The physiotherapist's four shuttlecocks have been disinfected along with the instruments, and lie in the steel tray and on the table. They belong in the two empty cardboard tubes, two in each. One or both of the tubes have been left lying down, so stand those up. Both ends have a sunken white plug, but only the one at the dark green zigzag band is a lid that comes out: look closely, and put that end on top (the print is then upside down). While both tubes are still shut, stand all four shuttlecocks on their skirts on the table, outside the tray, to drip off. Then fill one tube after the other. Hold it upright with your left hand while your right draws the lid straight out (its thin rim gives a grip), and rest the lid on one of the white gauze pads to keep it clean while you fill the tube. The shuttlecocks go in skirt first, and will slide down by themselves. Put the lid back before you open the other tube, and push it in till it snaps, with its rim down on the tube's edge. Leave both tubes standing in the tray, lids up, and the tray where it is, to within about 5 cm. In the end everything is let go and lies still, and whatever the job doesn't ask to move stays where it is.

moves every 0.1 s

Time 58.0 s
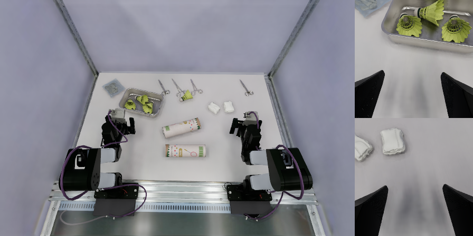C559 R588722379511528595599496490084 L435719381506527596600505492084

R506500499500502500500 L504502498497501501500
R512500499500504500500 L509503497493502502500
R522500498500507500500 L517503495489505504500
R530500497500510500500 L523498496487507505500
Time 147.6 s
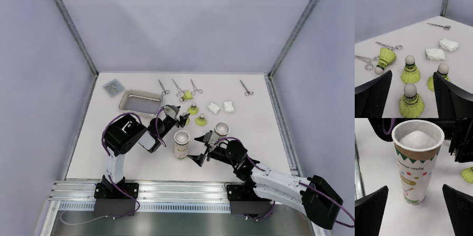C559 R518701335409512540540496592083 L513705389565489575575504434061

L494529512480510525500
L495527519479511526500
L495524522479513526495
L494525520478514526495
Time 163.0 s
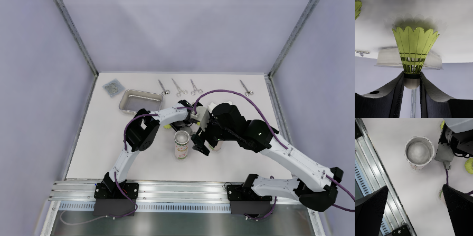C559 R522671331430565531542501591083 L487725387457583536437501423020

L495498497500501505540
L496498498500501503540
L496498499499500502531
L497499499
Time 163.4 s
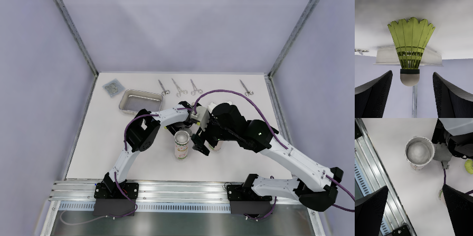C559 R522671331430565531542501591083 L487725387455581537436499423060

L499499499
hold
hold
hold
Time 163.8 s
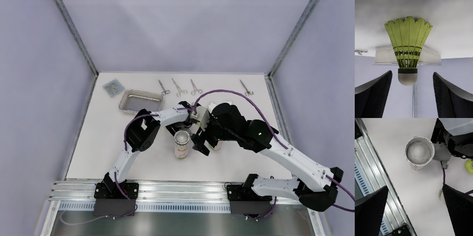C559 R522671331430565531542501591083 L486724386454581537436498423061

hold
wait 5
L504495501
L506490501499500500500
L506481497498499501500
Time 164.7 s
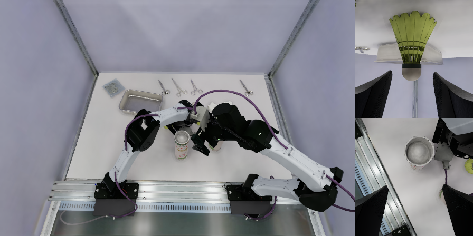C559 R522671331430565531542501591083 L487723387454581537436499423061

L505475492497499502500
L506474487497499501500
L509475485498498499500
L508483484497495495500
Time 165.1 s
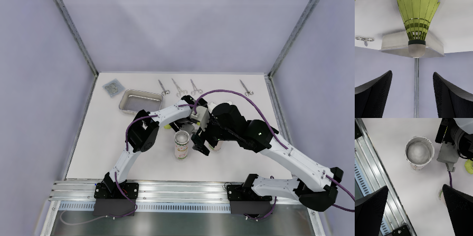C559 R522671331430565531542501591083 L491714386455581537436499424061

L507489484497492491500
L506491484496488486500
L507488485496486481500
L509480488497484476500
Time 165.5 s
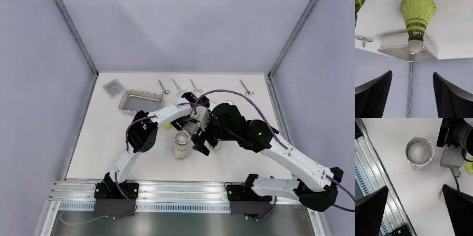C559 R522671331430565531542501591083 L493712384460586532441502419061

L510474490498483474500
L510468490498483472500
L509462492499483470500
L510458492499483469500
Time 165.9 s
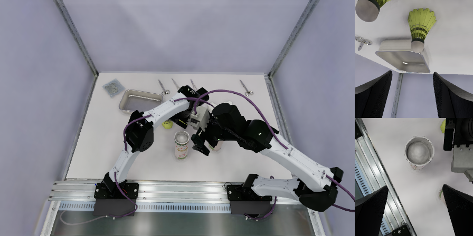C559 R522671331430565531542501591083 L497707382477594525455512411061

L511457492498484468500
L514459492498485467505
L515461492497485467505
L516461492497486467505
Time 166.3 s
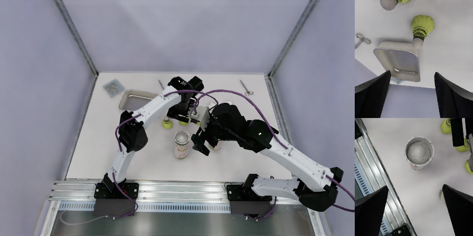C559 R522671331430565531542501591083 L499699380497598520471518406065

L518460493497487465500
L519459493497488464500
L519458492498489463500
L518460490497490463500
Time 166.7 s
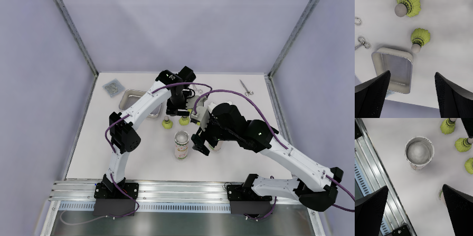C559 R522671331430565531542501591083 L500691379517597517486520403066

L518463488497491463500
L519464488497492463500
L518464487497493462500
L518462485497494461500
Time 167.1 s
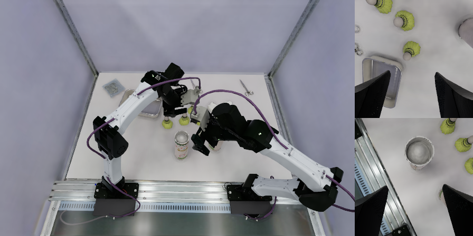C559 R522671331430565531542501591083 L501685374540591515500516401066

L516461484497495461500
L515461480498496460505
L514461478498497460505
L511463472499498460505
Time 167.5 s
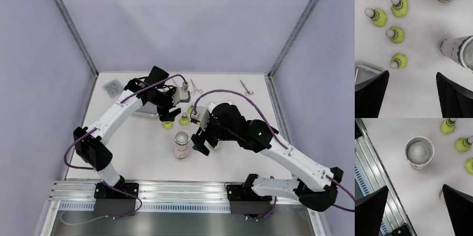C559 R522671331430565531542501591083 L500681366564575514513507401071

L509461470500500460500
L507464468501501460500
L505465468502502460500
L504472470504504461500
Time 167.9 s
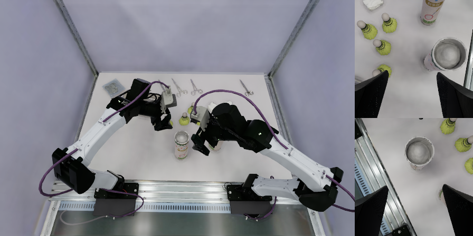C559 R522671331430565531542501591083 L498678356581557515518500402072

L503478472506505463500
L503486476508507466505
L502491479509508469505
L503496484510509473506
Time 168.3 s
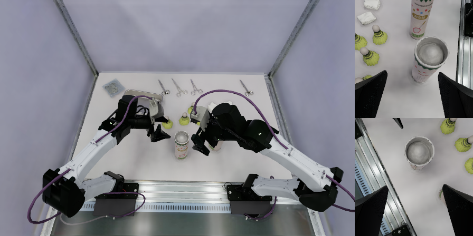C559 R522671331430565531542501591083 L495682347594532515518494402076

L502499487511509476500
L503501489512510478500
L502502491512510480500
L501502491513511482500
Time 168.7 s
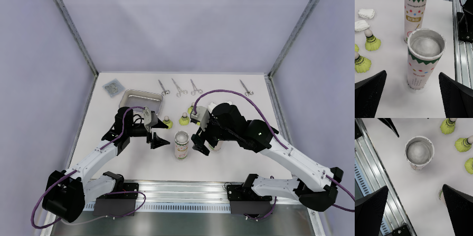C559 R522671331430565531542501591083 L495689345598518512514493401078

L501503492513511484500
L501506492512512487500
L500507491512512488500
L499507490512512489505
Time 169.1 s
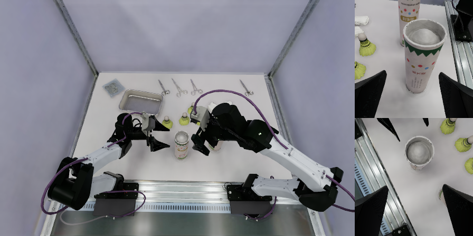C559 R522671331430565531542501591083 L495697344600507505506495400079

L498507489512512490505
L498500490511510492500
L498497492510508494500
L497496493508505495500
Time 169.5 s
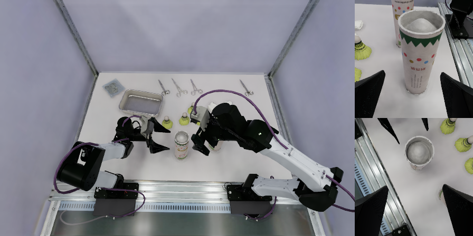C559 R522671331430565531542501591083 L496700344600502499499499400083

L497502493505504497500
L496506493502503498500
L497505493502503499500
L496505494501503499500
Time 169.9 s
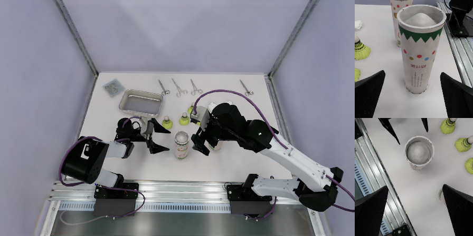C559 R522671331430565531542501591083 L495702344600501498498498400083

L496506494
L496506494
L497503493
L497499493503502499500
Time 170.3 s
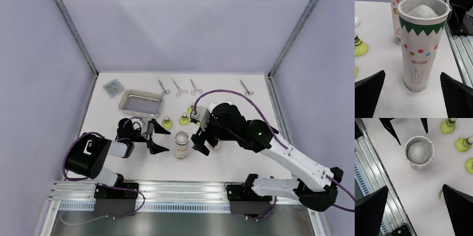C559 R522671331430565531542501591083 L495705344600502497498496400083

L497497493503502498500
L497497493502502499500
L497497493502502499500
L498498494
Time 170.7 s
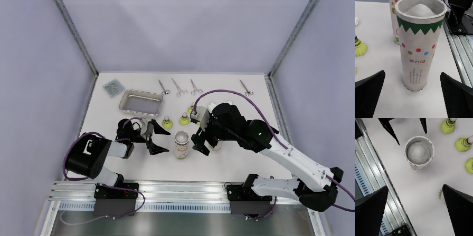C559 R522671331430565531542501591083 L495705343600502497497496400083

L499496496502501499500
L499495498503501499500
L500495499
L500497500
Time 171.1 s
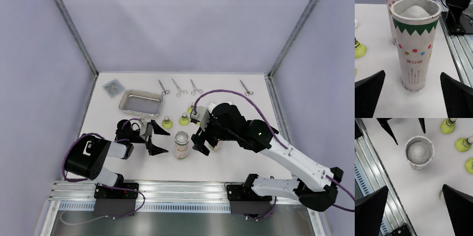C559 R522671331430565531542501591083 L494704342600501495495499400083

hold
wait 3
R495502504 L507502502500498500500
R489504508500501499500 L514503504500496500500
R479508514499502497500 L524505505500495500500
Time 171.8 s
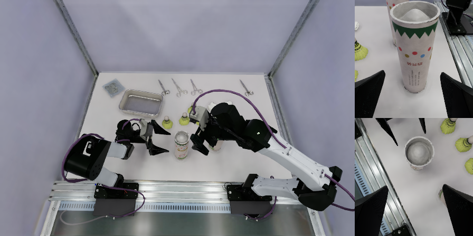C559 R521672332431566531542501591083 L496704342600500496496500400083

R470510519499502496500 L532508505499495500500
R475506516 L526507507499495500500
R477505515500502499500 L522504511500494499500
R480503512500502499500 L519499514502493499500
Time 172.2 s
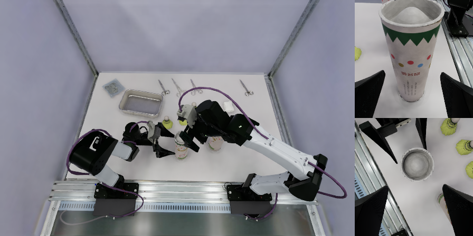C559 R514677337435570530542500591083 L503707341600502497497498400083

R478501512 L520498512502495499500
R480502511499501499500 L517498510501496499500
R485503508 L516499507501497499500
R488501507 L515500505501499499500
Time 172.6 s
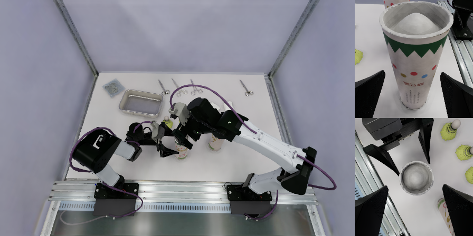C559 R508678340437572530542499591083 L507707341600502498499498400083

R490500505499501500500 L515500502
R490500504 L514499502501501499500
R490500504 L514498502501501499500
R492501503 L513498502
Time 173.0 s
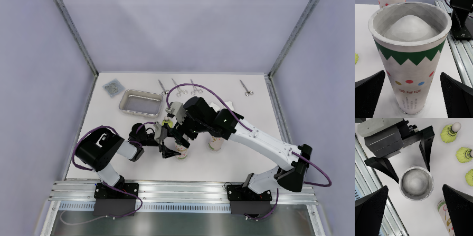C559 R506679341438572529542499591083 L509708340600502496496498400083

R494500502 L511498503
R495498502 L508499504
R496497501 L506498505
R497497501 L506498505
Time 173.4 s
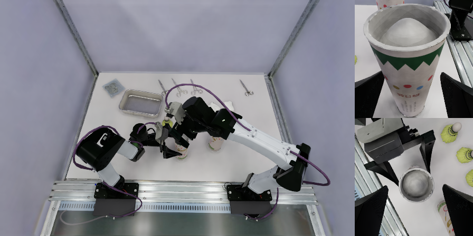C559 R505680341438573529542499591083 L510708340600501496496499400083

R497497501 L506498505500499500467
R497498501 L506498505500499500467
R497498501 L505499504500499500476
R498499501 L503501502499500500486
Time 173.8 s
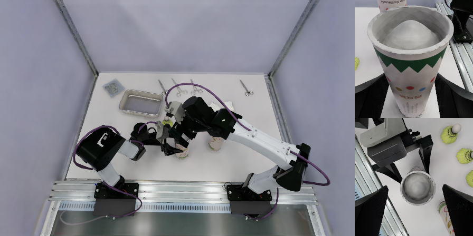C559 R505679341437572529542500591083 L511707341600501496496500400065

L501502501499500500486
L501500501500500500486
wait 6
L500502500
L500504500
L500504500
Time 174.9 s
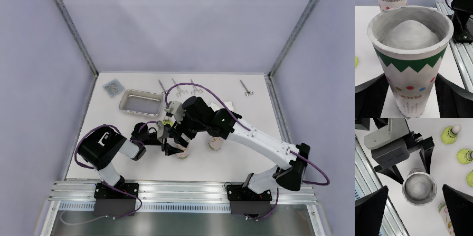C559 R505679341437572530543500590083 L512708341600501496496499400065

L500504500
L499504500
L499504500
L499504499
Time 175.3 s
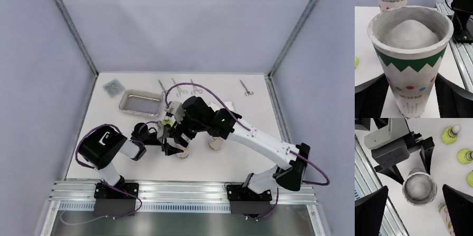C559 R505679341437572530543500590083 L512708341600501496496499400065

L499504500
L499504499
L499503500
L499504500
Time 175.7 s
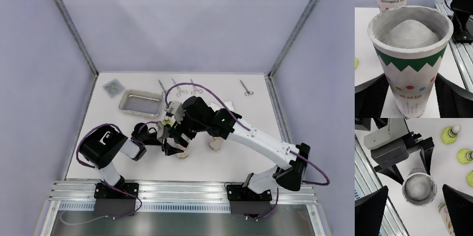C559 R505679341437572530543500590083 L512708341600500496496499400065

L499504500
L499503500
L499503500
L499503500
R502503501 L499503500
R503507502 L499503500
R505511503 L499503500
R507516503 L499503500
R508520502 L499503500
R508519502 L499503500
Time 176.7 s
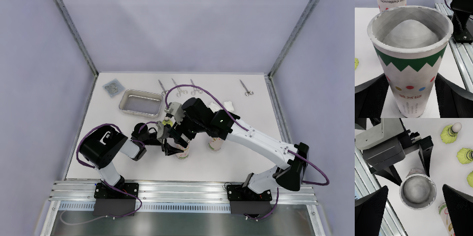C559 R505683342438572530543500590083 L512708341600500496496500400065

R507517499 L499503500
R508518497500499500500 L499503500
R508514496 L499503500
R507508497 L499503500
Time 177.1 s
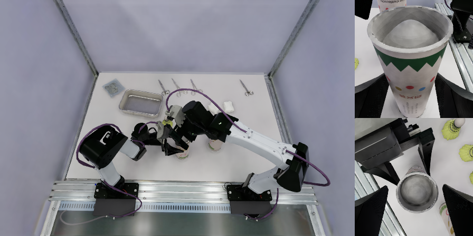C559 R506687342439573530543500590083 L512708341600500496496500400065

R505503498 L499503500
R505502498 L499503500
R506503497500498500476 L499503500
R506503497500499500476 L499503500
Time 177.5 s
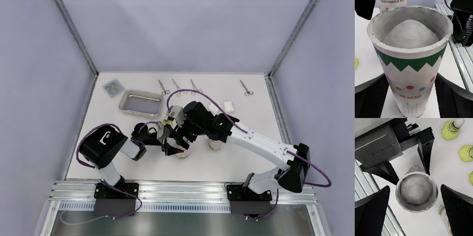C559 R506687342438572530543499590071 L512708341600500496496500400065

R504502498500499500483 L499503500
R501503497 L499503500
R501503497 L499503500
R501503498 L499503500
R502499497498499498506 L499503500
R502495497 L499503500
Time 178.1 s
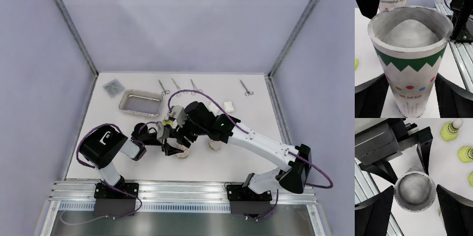C559 R507687342437572531543499590065 L512708341600500496496500400065

R503491497498499498500 L499503500
R504487496497500498500 L499503500
R505483496497500497500 L499503501
R506479496497500496500 L498503502497499501490
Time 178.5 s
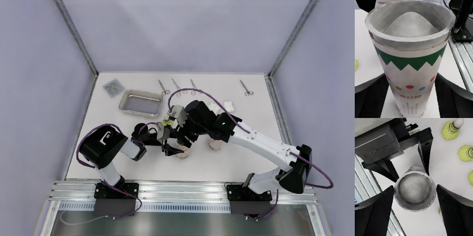C559 R507685341437572529542499591065 L512707340600500495495502400065

R502473499498501498500 L498504502497499501490
R498472502499501499500 L498504502497499501490
R497482503 L499503500497499501490
R497491503 L499503500497499501490
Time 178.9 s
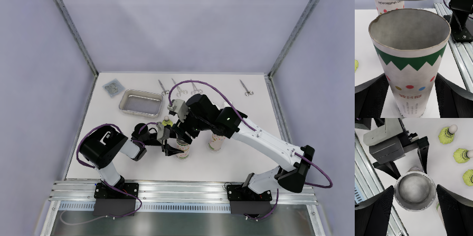C559 R507676341436571530542499591065 L512707340600500495495502400065

R499500502 L499503500497499501490
R498501502 L499503500497499501490
R497499503 L499503500497499501490
R496498503 L499503500497499501490
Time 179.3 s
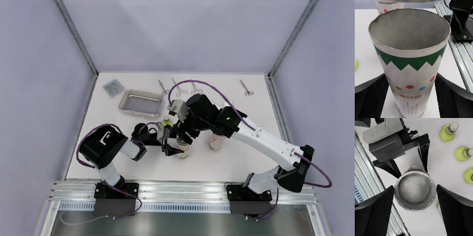C559 R507676341438573529542500591065 L512707340600500495495501400065

R497498503 L499503500497499501490
R498498502 L499503500497500501490
L499503500
L499503500
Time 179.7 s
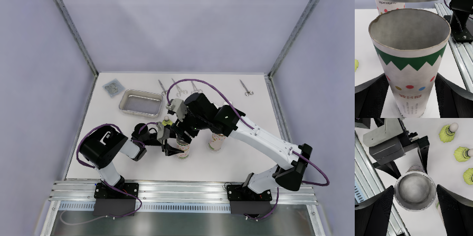C559 R507676342438573529542500591065 L512707340600500495495501400065

L499503499
L499503500
L499503500
R504499506 L499503500
R508497512500502500500 L499503500
R516495523500504500500 L499503500
R521493530500505500500 L499503500
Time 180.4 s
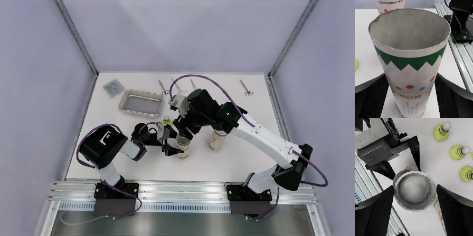C559 R510675347439573532547500588065 L512707340600500495495501400065

R524492533500505499500 L499503500
R524492533499504499500 L499503500
R520494527499503499500 L499503500
R519495528500503500500 L499503500
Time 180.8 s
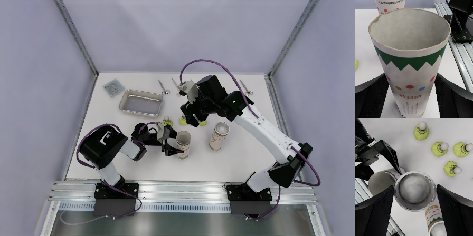C559 R517672359443573538556500583065 L512707340600500495495501400065

R519495529500503500500 L499503500
R518494531501504501500 L499503500
R518496535502505501500 L499503500
R518499535502506501500 L499503500
